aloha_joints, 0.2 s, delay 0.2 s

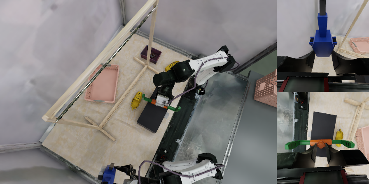R joints 46 83 81 -59 -32 -43, 177 -24 214, -8 67 -74, 99 13 0, 34. L joints 40 28 43 -17 23 2, 220 410 305, 95 30 -3, 30 -95 0, 62. Camera 206 209 1007, 14 -27 -95, -89 -46 0
[0.705, 0.484, 0.744, -0.302, 0.397, 0.031, 0.70, 0.795, 1.448, 1.418, -1.032, -0.555, -0.752, 0.38]

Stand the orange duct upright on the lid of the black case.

[0.705, 0.484, 0.744, -0.302, 0.397, 0.031, 0.24, 0.799, 1.440, 1.314, -0.928, -0.540, -0.745, 0.00]
